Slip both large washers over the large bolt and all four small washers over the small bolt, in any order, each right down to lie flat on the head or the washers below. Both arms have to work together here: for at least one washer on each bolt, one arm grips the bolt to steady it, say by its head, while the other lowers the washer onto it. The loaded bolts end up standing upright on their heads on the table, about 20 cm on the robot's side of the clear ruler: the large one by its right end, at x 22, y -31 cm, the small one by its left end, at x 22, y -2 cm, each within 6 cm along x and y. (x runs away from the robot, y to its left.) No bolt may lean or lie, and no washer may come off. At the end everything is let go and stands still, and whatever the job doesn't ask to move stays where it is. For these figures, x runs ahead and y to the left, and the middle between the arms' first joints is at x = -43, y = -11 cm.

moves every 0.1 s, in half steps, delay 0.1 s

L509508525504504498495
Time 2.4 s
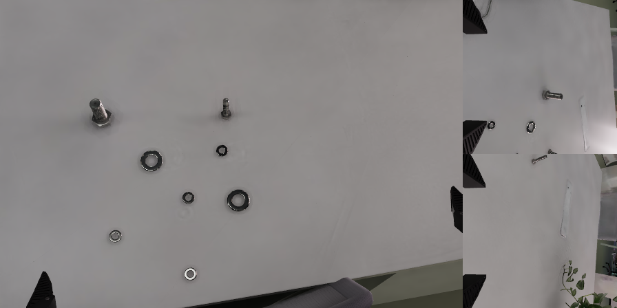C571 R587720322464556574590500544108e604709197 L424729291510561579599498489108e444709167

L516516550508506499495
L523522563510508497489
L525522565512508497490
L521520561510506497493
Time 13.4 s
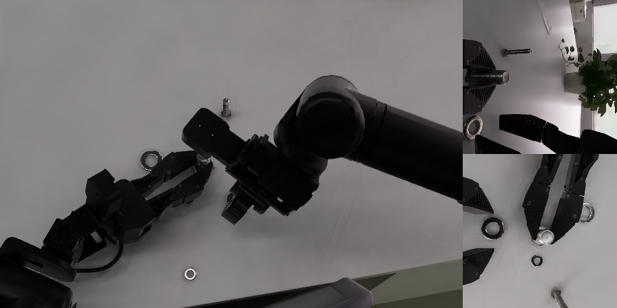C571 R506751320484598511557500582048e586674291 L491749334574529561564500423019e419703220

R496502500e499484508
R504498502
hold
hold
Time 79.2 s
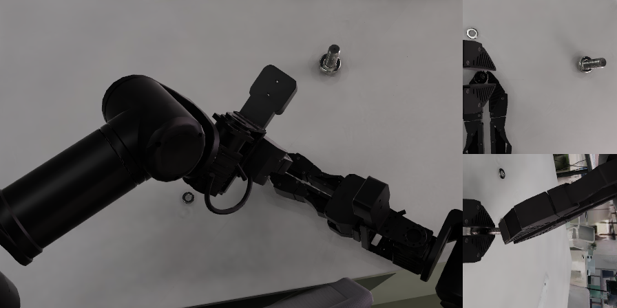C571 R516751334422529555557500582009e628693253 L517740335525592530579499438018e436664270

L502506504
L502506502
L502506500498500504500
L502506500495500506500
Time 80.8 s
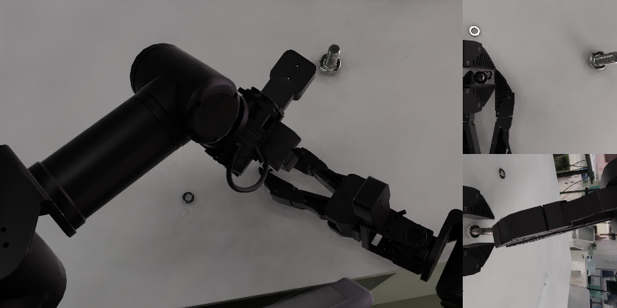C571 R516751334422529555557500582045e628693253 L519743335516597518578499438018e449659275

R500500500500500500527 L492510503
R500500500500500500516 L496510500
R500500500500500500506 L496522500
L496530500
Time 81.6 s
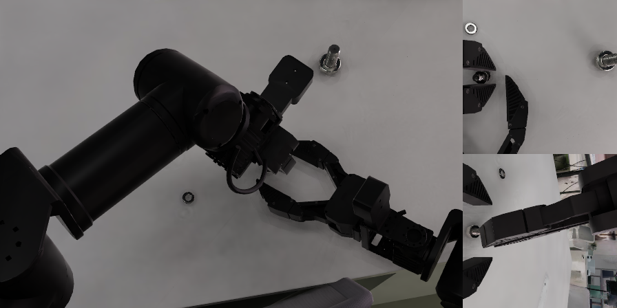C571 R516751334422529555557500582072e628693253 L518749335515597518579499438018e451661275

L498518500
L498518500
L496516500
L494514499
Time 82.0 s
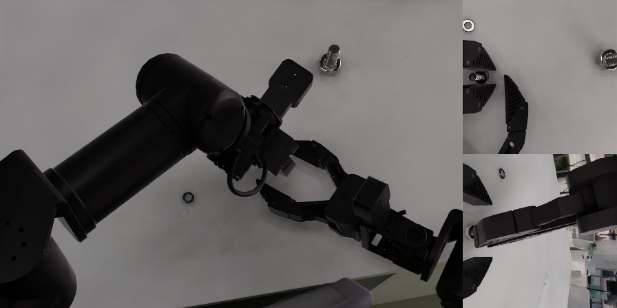C571 R516751334422529555557500582072e628693253 L518752335515597518578499438018e451662275

L496510502
L496508500
L496506500
L496504500
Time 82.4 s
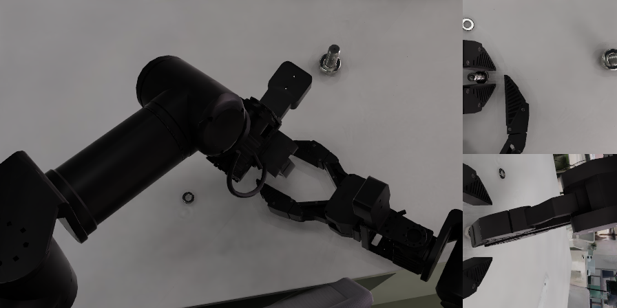C571 R516751334422529555557500582072e628693253 L518753335515597518579500438018e451663275

L496504502
L496504502
L496504500
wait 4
R500498500 L500500502500500500514
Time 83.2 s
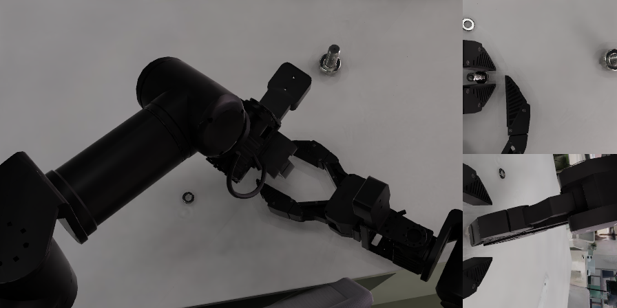C571 R516751334422529555557500582072e628693253 L518753335515597518579500438018e451663275

R502494500 L500498500500500500514
R502496500 L500492500500500500511
R504500502 L502484500500500500505
R504500502 L500456502
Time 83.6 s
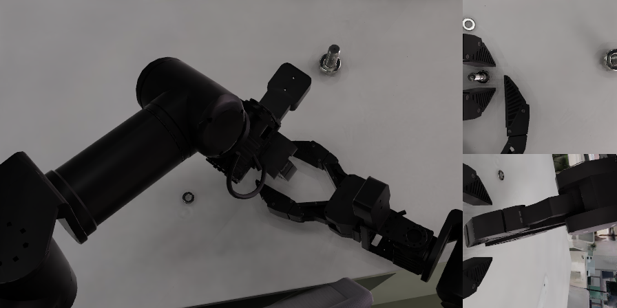C571 R515750333421529554557500582072e628693253 L518751335514597518579500438031e451661275

L502430504
L501418508
L477442489500498500500
L453466470500496502500
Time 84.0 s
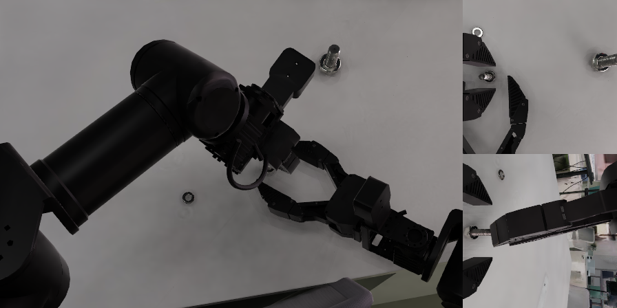C571 R516750334421529555557500582072e628692253 L514739333514597518580500440031e446658275

L455486471
R500500500500500500462 L463502468498498502500
R500500500500500500462 L454516464496496502500e450502480
R500500500500500500470 L444526463496496502500e444504475
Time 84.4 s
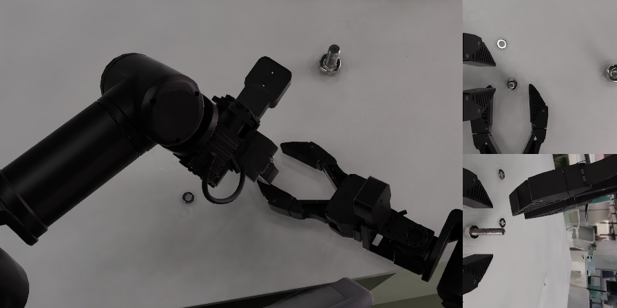C571 R516750334421529555557500582046e628692253 L506740327512598517581500442031e437659272

R500500500500500500460 L439530469
R500500500500500500462 L442532475
R500500500500500500473 L446534480
R500500500500500500491 L469520486
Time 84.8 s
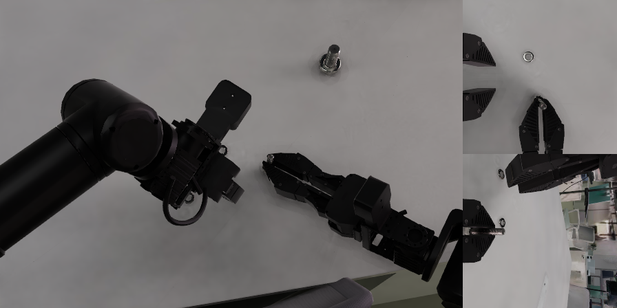C571 R516750334421529555557500582009e628692253 L493746322511598516581501442031e427660267

R500500500500500500492 L477514493
R500500500500500500491 L476514495
L472516497
L480512496
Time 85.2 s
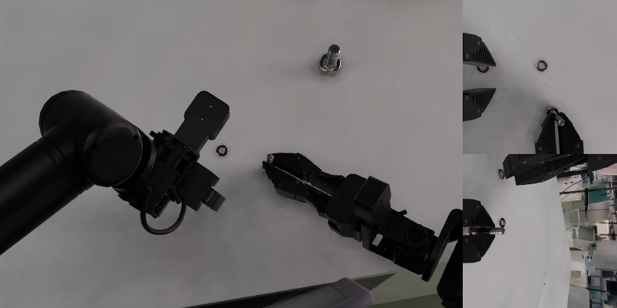C571 R516750334421529555557500582010e628692253 L488750321511598516581500442031e423662263

L484510496
L488508497
L490506499
L490506499
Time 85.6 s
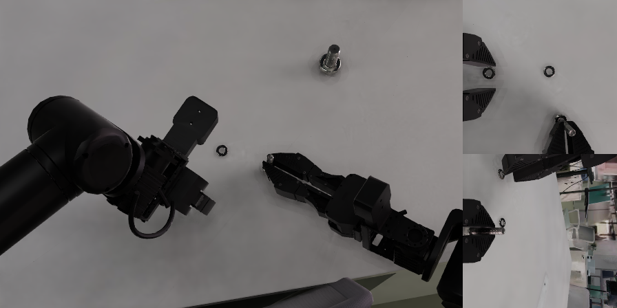C571 R516750334421529555557500582010e628692253 L485752321511598516581500442031e421663262

L490506499
L492506499
L494504499
L496502498
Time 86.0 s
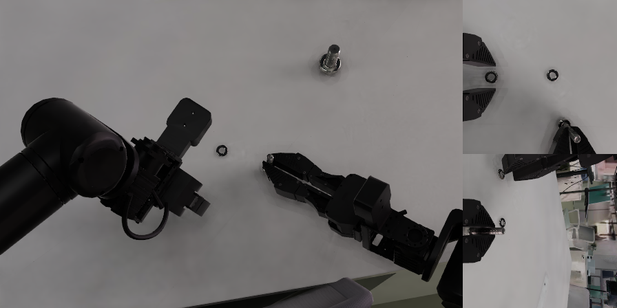C571 R516750334421529555557500582010e628692253 L483753321511598516581500442031e420663261

hold
hold
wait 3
L504504504
L505508507
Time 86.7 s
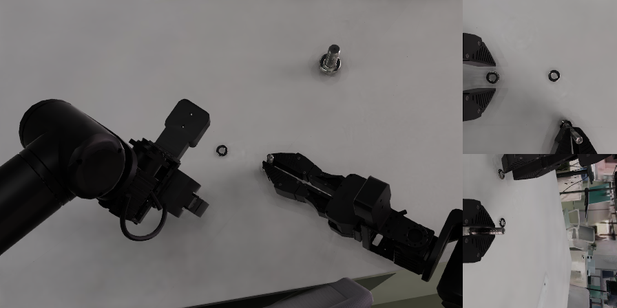C571 R516750334421529555557500582010e628692253 L483753321511598516581500442031e420663261

L507508507
L507508507
L507510509
L505510507
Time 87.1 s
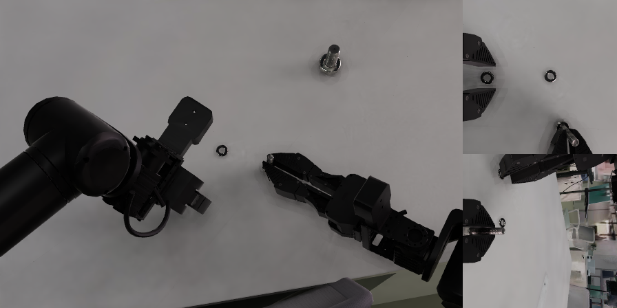C571 R516750334421529555557500582010e628692253 L484754322511598516581500442031e422664262

L504508504
L504508504
L504508502
L502506500
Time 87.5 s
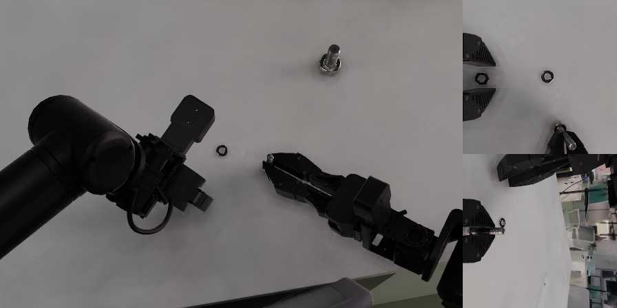C571 R516750334421529555557500582010e628692253 L485756323511598516582500442031e423664263

L502504500
hold
L502504498
L502504498
L500500500
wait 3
L500500500500500500480
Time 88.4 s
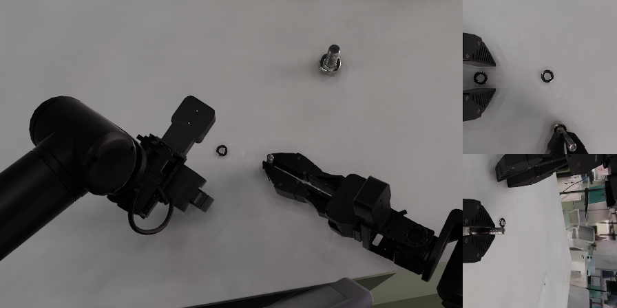C571 R516750334421529555557500582010e628692253 L485756323511598516582500442031e423665263

L500500500500500500480
L498500500500500500484
L498502500500500500493
L498502500500500500494
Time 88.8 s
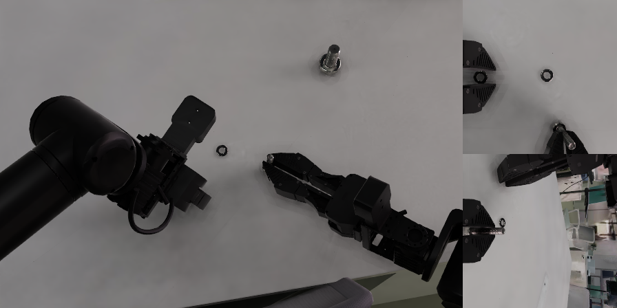C571 R516750334421529555557500582010e628692253 L485756323512598516581499442018e423664263

L498502500500500502494
L512482503500500502504
L525460507
L547450515507502495500
